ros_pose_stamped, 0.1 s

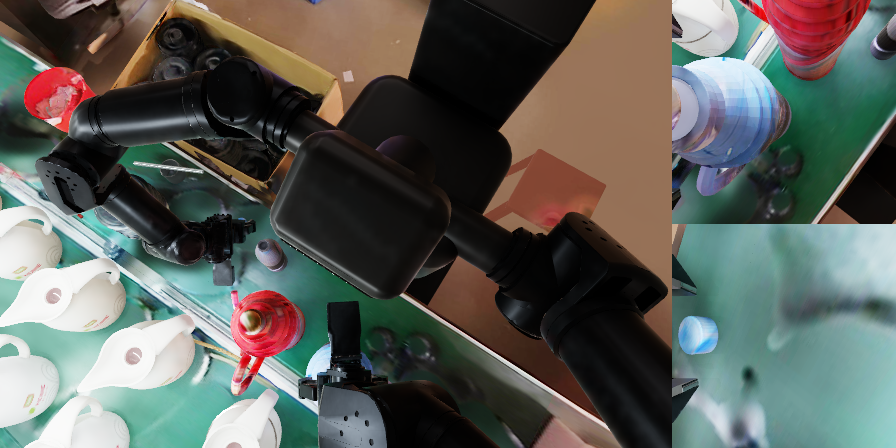R 103 -349 34, -37 -23 -90, 52 -85 0, 63. L 258 94 366, 1 -2 -100, -58 81 -3, 100. Camera 192 37 1076, -22 -15 -96, -56 83 0
right_pose: {position: {x: 0.1029, y: -0.3489, z: 0.0344}, orientation: {x: 0.938, y: 0.265, z: -0.217, w: 0.062}}
right_gripper: {position: 0.0633}
left_pose: {position: {x: 0.2584, y: 0.0935, z: 0.3656}, orientation: {x: -0.305, y: 0.952, z: -0.012, w: 0.003}}
left_gripper: {position: 0.1000}

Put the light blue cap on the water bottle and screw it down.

right_pose: {position: {x: 0.1006, y: -0.3487, z: 0.0520}, orientation: {x: 0.952, y: 0.265, z: -0.147, w: 0.039}}
right_gripper: {position: 0.0641}
left_pose: {position: {x: 0.2584, y: 0.0937, z: 0.3655}, orientation: {x: -0.305, y: 0.952, z: -0.013, w: 0.004}}
left_gripper: {position: 0.0998}
